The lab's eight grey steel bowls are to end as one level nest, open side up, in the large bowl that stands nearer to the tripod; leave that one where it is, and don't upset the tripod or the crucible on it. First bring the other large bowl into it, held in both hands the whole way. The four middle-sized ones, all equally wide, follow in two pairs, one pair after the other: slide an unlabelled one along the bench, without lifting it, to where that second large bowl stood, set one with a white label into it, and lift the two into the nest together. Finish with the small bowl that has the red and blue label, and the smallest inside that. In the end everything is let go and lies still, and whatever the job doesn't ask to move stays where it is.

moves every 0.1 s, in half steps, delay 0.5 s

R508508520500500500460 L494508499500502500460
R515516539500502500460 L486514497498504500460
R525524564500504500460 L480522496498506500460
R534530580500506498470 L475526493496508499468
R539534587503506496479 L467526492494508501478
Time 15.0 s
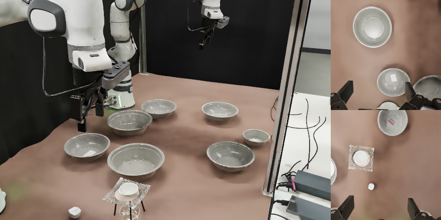C525 R448599440495600501470500405089e339545478 L551605665491599510453504412088e452547713

R539536587503508496490 L461526491492510500487
R537536584503508496500 L457526492492510499500
R535536584503508496500 L455528491492510499500
R535536586503508496500 L452530493492510499500
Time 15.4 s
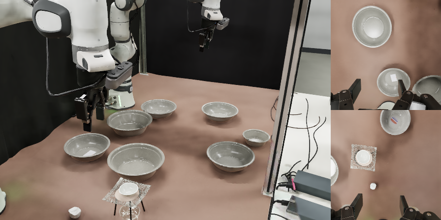C525 R450601445494600501470499405060e340545478 L551607665491599510453504412062e452547713

R532534588503510496500 L452530493492512499500
R530534587503510496500 L454532493492512500500
R528534589505510497500 L454532493492510500500
R526536588505510497500 L455530491492510500500
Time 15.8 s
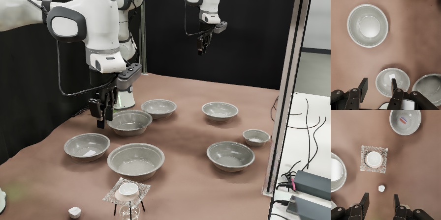C525 R455607460494600501468500405045e341545480 L547612664490599508449502414045e449546714

R526536588505510497500 L455530491492510499500
R524536588503510494500 L455530491492510499500
R524536590503512494500 L455530491492510499500
R520538589505512497500 L455530491492512499500
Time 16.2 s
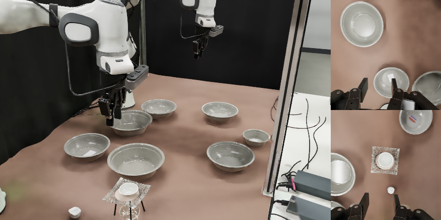C525 R459611471495600502466500406045e343546481 L543616663490599507446500416045e445545715

R517538591505512497500 L457530492492512500500
R516538590505512497500 L457528492492510500500
R514538590505512497500 L457528492492510500500
R512536590505512497500 L457528492490510498500
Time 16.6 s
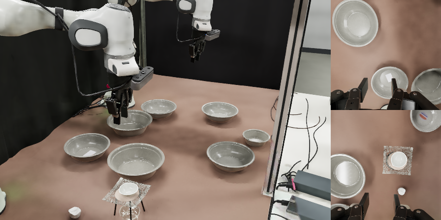C525 R462617484496600503463501407045e345546482 L539621662490599505442498418045e441545716

R509536591505514497500 L455528490490510498500
R507536591505514495500 L455528491492510499500
R507538593505514495500 L455528491492510500500
R503538592505514497500 L457528492492510500500
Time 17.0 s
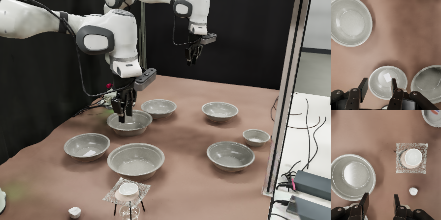C525 R464622497497600504459503409045e347546483 L535626661489599504439496421045e438544718

R501538592507514497500 L457528490492510500500
R499538589507514497500 L457528490492510499500
R497538589505516497500 L457528490492510499500
R494538588505516497500 L457528492490510498500
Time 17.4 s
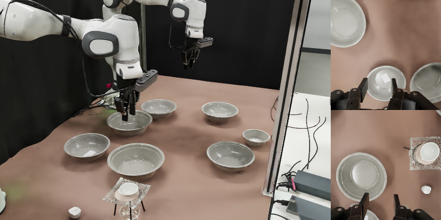C525 R465627511498600506455504411045e349547484 L530630660488599502436494424045e435544719

R491538590505516495500 L457528492490510500500
R490538588505516495500 L457528492492510500500
R488538587505516495500 L457526492492510500500
R486538585503516494500 L457526490492510500500
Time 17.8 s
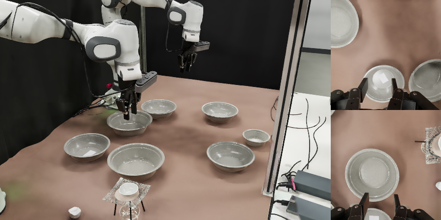C525 R465634526500600508450507414045e351548486 L525636659487599500432491427045e433544720

R484538585503516494500 L457526490492510500500
R482538582503516494500 L459526490492510499500
R483538580501516494500 L459526490492510499500
R481540578501518494500 L459526490492510500500
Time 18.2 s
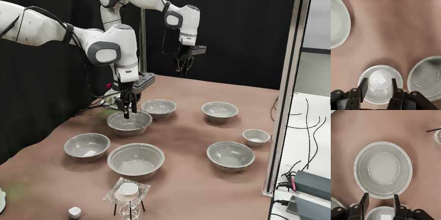C525 R464639538502600510445509417045e352548488 L521640658486599498429489430045e431544721

R479540579501518494500 L457526492492510500500
R477540579501518494500 L459526492492510500500
R475538579503518494500 L459526490490510500500
R473538578503518494500 L459526490490510500500
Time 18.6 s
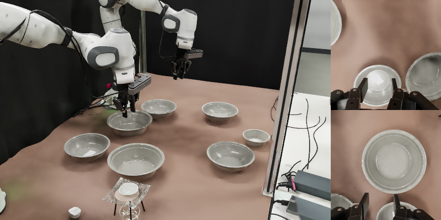C525 R460644551504599512440512421045e353549490 L517645657485599497427487433045e430544721

R471538578503518494500 L459526490492510500500
R469538576501518494500 L459526492492510499500
R469536578501518494500 L459526490492510499500
R467536577503518493500 L457526490492510500500
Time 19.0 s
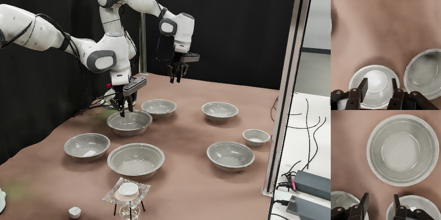C525 R456650564507599513434514426045e355550492 L512649656483598496424484437045e428544722

R465536577503518493500 L457524490492510500500
R461536576503518493500 L459524490492510500500
R459536576503518493500 L461524491492510500500
R459536576503518493500 L461526491492510500500
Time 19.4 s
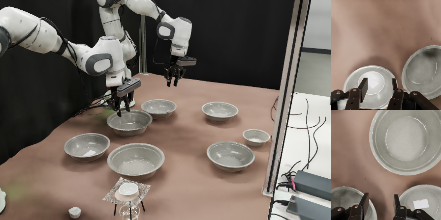C525 R451655576510599513429516431045e357551495 L508654655482598494421482441045e428544723

R460536574503520494500 L459526490492510500500
R458536571503520494500 L459526490492508500500
R460536572503520493500 L459526490492508500500
R460534572503520493500 L461526491492510500500
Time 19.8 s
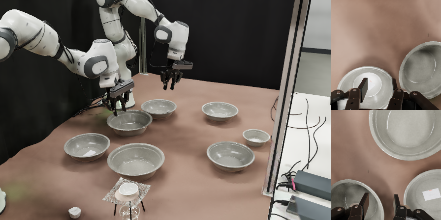C525 R445661588513598514424519437045e359552498 L503659654480598493419480445045e427544723

R460532574503520493500 L461526491492510500500
R460532574503520493500 L461526491494510501500
R464528573505520493500 L463524491494508501500
R479520555505514495500 L471518491494506501500
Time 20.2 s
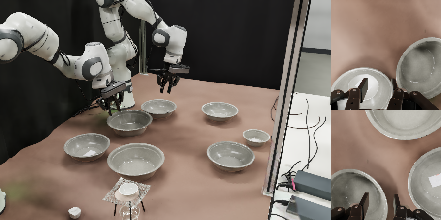C525 R436667600517598513419522445045e361554503 L498664653478597492417477449045e427544723

R484518550503514494500 L467524490494508501500
R490514545503512494500 L464528487494510501500
R490514543503512494500 L462532487493510503500
R488514541503510494500 L464530487493510503500
